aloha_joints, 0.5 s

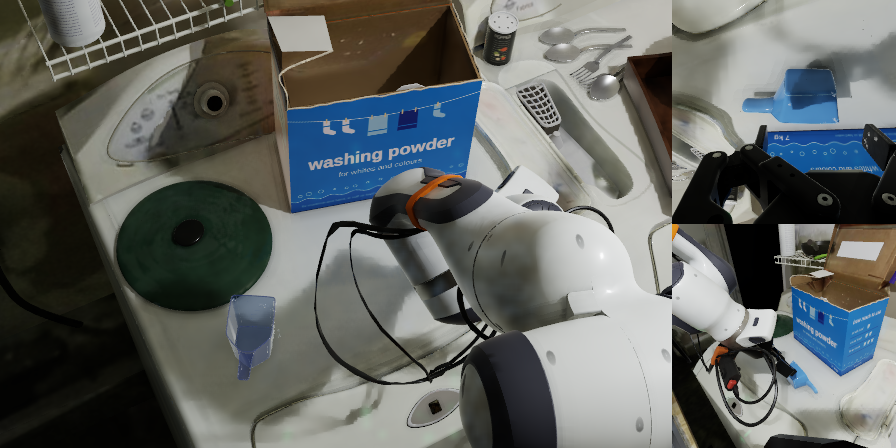R joints -9 -16 -7 -162 65 182 -65, 416 -197 103, 53 -14 -84, 26 96 1, 87. Camera -171 280 1193, 52 -24 -82, -43 -90 0
[-0.150, -0.280, -0.121, -2.833, 1.129, 3.180, -1.136, 1.00]

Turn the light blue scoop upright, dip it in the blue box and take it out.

[0.099, -0.162, -0.338, -2.692, 1.664, 3.211, -1.647, 1.00]
